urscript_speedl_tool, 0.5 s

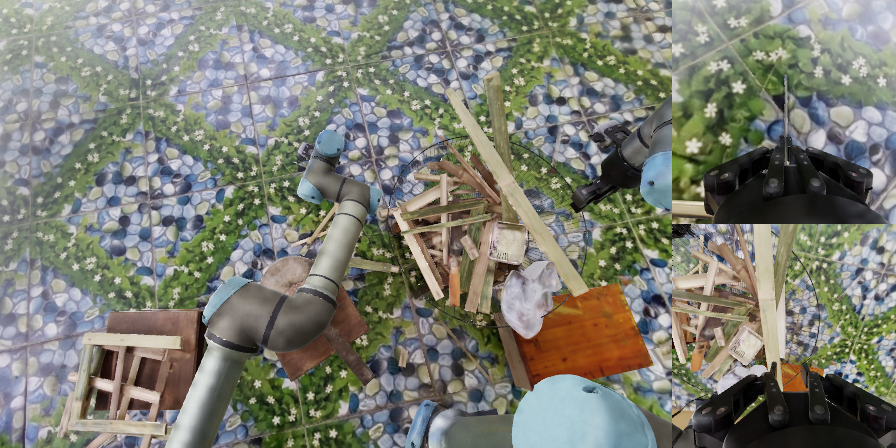R 538 720 246, 7 98 -17, 93 0 38, 42. L -50 1159 503, -12 98 15, 44 -8 89, 5. Camera 1180, 0 96 27, 100 0 0

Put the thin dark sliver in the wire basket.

speedl(in_tool([0.000, 0.000, 0.000, 0.00, 0.00, 0.00]), a=5) # right
rq_move(134) # right
speedl(in_tool([0.040, -0.007, -0.243, -0.02, -0.16, -0.25]), a=5) # left
rq_move(255) # left
